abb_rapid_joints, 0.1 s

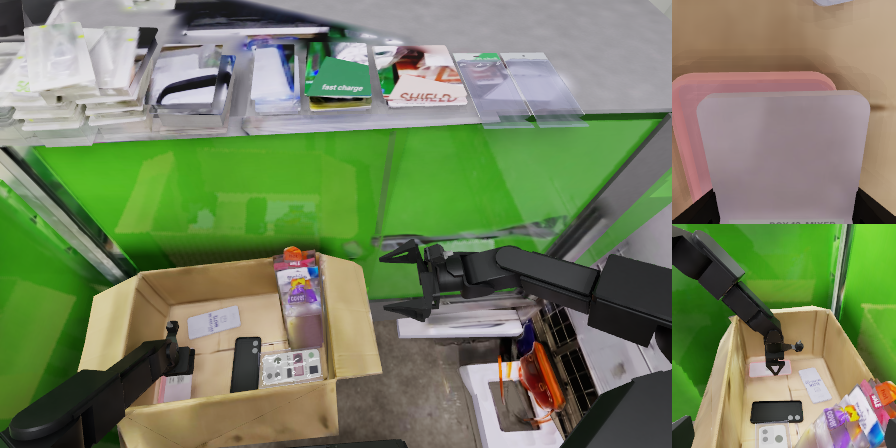R joints 71 130 -52 -102 -80 37 -19, 393 -89 490, 5 98 -21, 100 -5 -2, 99. L joints 46 -53 -94 64 95 13 -42, 368 442 34, 0 0 -100, 5 -100 0, 67. Camera 92 50 1140, 56 -6 -83, -6 -100 3
T_ROB_R: MoveAbsJ [70.5,130.3,-51.9,-102.3,-79.6,36.6,-18.5], vmax, fine, tool0;
T_ROB_R: g_MoveTo 99.0;
T_ROB_L: MoveAbsJ [46.4,-52.9,-94.2,64.1,94.8,12.8,-42.2], vmax, fine, tool0;
T_ROB_L: g_MoveTo 67.4;

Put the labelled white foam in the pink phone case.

T_ROB_L: MoveAbsJ [47.1,-53.1,-94.2,66.0,94.5,14.1,-42.9], vmax, fine, tool0;
T_ROB_L: g_MoveTo 62.5;
